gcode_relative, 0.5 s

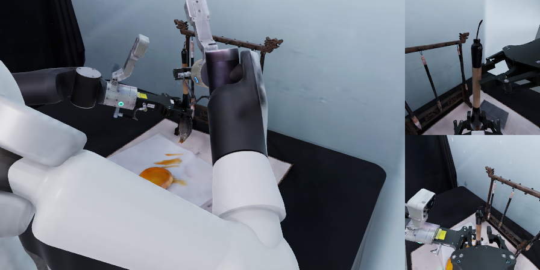R 517 -27 321, 53 77 -35, 82 -57 1, 33. L 526 -11 209, 73 -60 -33, -64 -77 -1, 24. Camera -110 -555 657, 67 52 -53, 61 -79 0

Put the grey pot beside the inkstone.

T1 G91 G1 X-28.6 Y-64.7 Z-76.2 A-3.6 B4.0 C-16.0 S69.2
T2 G91 G1 X-12.0 Y26.4 Z-2.2 A-0.1 B0.1 C-0.1 S0.0
